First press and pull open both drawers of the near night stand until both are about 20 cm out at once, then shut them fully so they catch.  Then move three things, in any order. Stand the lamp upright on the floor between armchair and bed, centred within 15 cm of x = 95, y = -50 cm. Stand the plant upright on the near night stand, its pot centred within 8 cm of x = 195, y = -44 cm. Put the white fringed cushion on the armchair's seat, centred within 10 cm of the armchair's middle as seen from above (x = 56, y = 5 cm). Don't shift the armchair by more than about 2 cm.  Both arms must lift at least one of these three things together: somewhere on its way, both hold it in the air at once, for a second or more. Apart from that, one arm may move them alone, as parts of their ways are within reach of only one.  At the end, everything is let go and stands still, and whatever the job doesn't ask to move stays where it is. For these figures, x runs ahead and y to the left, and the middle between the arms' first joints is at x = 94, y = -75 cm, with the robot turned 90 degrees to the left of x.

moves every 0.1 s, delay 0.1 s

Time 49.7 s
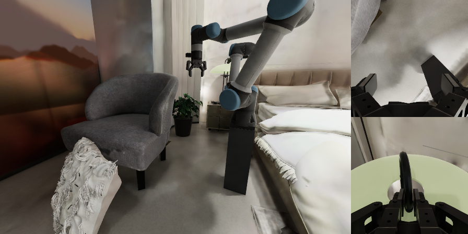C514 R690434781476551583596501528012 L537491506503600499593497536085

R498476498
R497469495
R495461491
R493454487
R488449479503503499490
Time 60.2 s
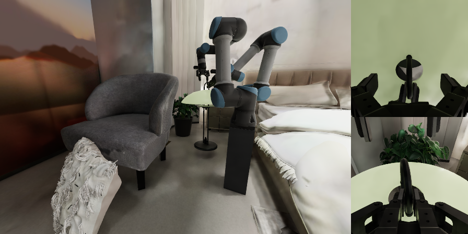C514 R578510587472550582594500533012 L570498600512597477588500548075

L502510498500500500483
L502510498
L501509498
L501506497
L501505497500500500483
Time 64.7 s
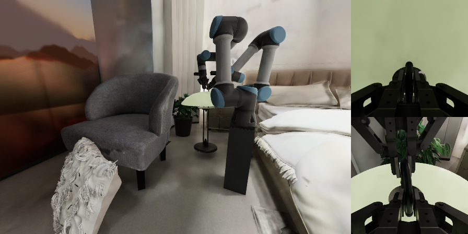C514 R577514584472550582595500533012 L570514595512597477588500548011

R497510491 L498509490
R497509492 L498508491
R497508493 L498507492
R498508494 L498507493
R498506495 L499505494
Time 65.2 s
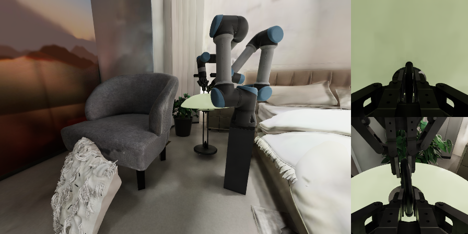C514 R576518581472550582595500533012 L569518592512597477588500548011

R498505495 L499504494
R498505495 L499504494
R498505495 L499504494
R499505495 L499504494
R499504496 L499503495
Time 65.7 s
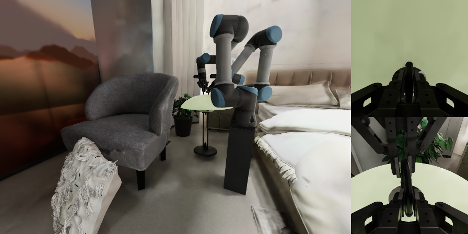C514 R575520579472550582595500533012 L569520590512597477588501548011

R499504496 L499503495
R498504497 L499503496
R499504496 L499502495
R499503497 L499502496
R499503497 L499502496
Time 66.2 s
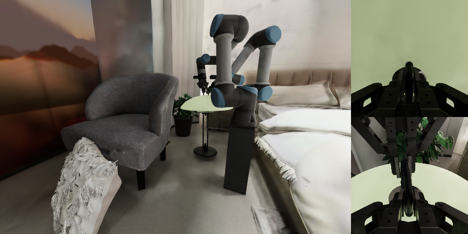C514 R575522577472550582595500533012 L569521589512597477588501548011

R499503498 L499502497
R499503497 L499502496
R499503497 L500501496
R499503497 L499502496
R499503498 L499502497
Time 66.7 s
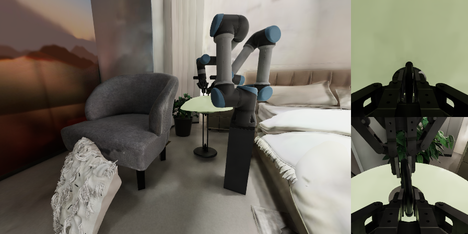C514 R575523577472550582595500533012 L568522588512597477588501548011

R499503498 L500502496
R499503497 L500502496
R499503497 L500502496
R499503497 L499502496
R499502498 L500501497
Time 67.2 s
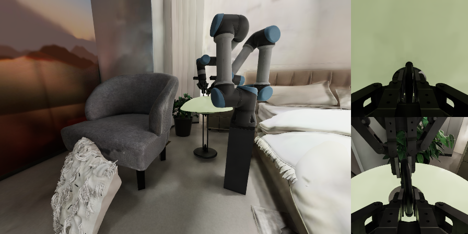C514 R575524576472550582595500533012 L568523587512597477588501548011

R500502498 L500500497
R500501499
hold
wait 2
L500500499500500500531
L500500499500500500531
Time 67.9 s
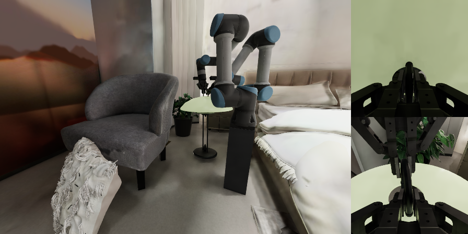C514 R574524575472550582595500533012 L568524587512597477588500548011

L500500499500500500531
L500500499500500499520
L500500499500500499509
hold
hold
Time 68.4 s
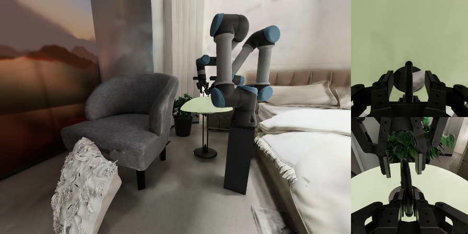C514 R574524575472550582595500533012 L568524586513597477588500548042

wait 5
L500493499
L500487500
L500472499
L499461499
L496453489
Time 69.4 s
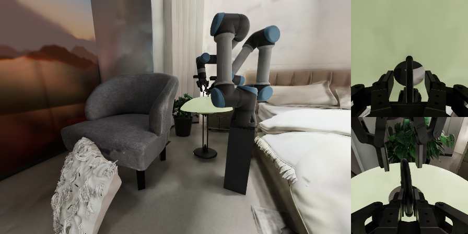C514 R574524575472550582594500533012 L568518586513596477588500548042

L493453479
L490456465501500501508
L487458457501500501508
L485460452500500501512
L485461451500500500505
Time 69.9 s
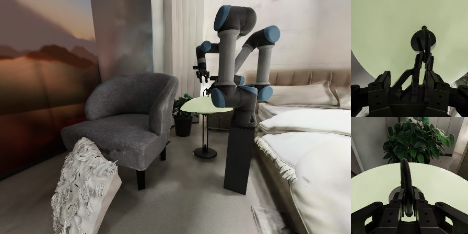C514 R574524575472550582594500533012 L564498573512597477588500548050

L486461451500500500509
L486461451501500500505
L485461451500500500509
L485460451500500500505
L485460451500500501510
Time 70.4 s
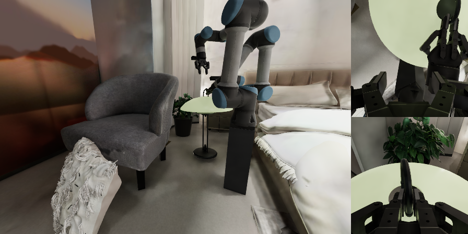C514 R574524575472550582594500533012 L557481550513596477588500548062

L485460451501500501505
L485461451501500501510
L485460451501500500505
L485460451500500500510
L485460451500500500505
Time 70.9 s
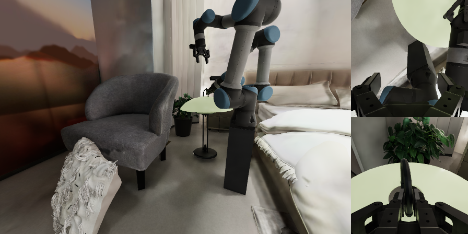C514 R574524575472550582594500533012 L551464528513596477588500548075

L485460451500500501509
L485460451501500501505
L490474469
L496489487
hold
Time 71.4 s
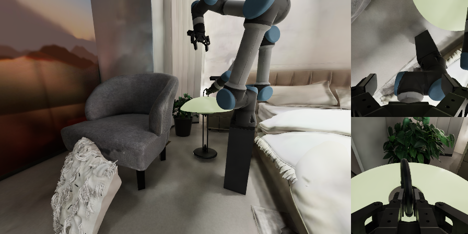C514 R574524575472550582594500533012 L545449509513597477588500548085

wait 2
R500501500
R500502500
R500503500
R500503500
R500503500
R501503500
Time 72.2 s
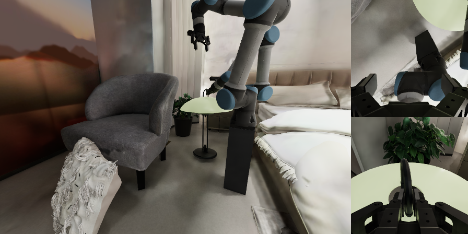C514 R574525575472550582595500533012 L545449509512597477588500548085

R501503500
R501502500
R500502501
R501503501
R501504501
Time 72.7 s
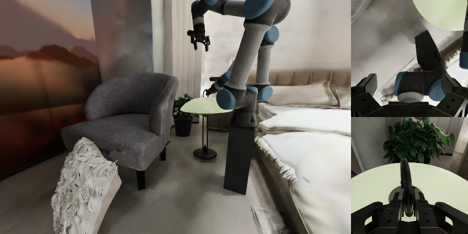C514 R574526575471550582594500533012 L545449509512597477588500548085

R501503500
R500503500
R500503500
R500503501
R501502501
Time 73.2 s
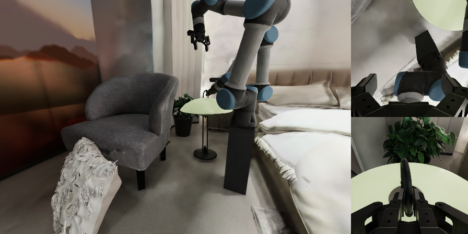C514 R574527575471550582594500533012 L545449509512597477588500548085

R501502501
R501503500
R500504500
R501503500
R501503501
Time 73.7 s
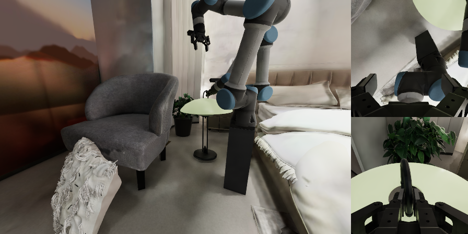C514 R574528575471550582594500533012 L545449509512597477588500548085

R501503501
R500500500
hold
hold
hold
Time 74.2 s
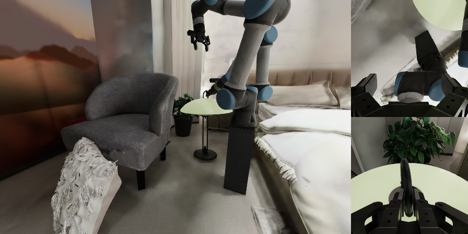C514 R574528575471549582594500533012 L545449509512597477588500548085

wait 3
R503501495
R505502490
R508503486
R508503486
R508503485
